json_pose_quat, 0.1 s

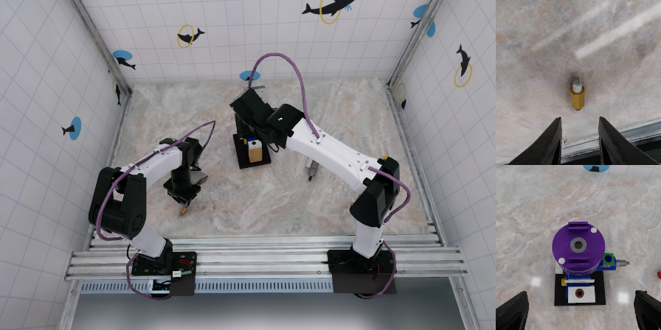R 357 10 268, 71 14 -69, 17 -99 -2, 75. L 190 255 54, -23 14 -96, -53 -85 0, 26. Camera -174 2 945, 49 4 -87, 0 -100 -4
{"right": {"position": [0.357, 0.010, 0.268], "rotation": [0.045, -0.918, -0.074, -0.388], "gripper": 0.075}, "left": {"position": [0.190, 0.255, 0.054], "rotation": [0.038, -0.952, 0.272, 0.133], "gripper": 0.026}}

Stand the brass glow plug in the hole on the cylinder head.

{"right": {"rotation": [0.045, -0.918, -0.074, -0.387], "gripper": 0.074}, "left": {"position": [0.192, 0.256, 0.042], "rotation": [0.036, -0.954, 0.272, 0.124], "gripper": 0.027}}
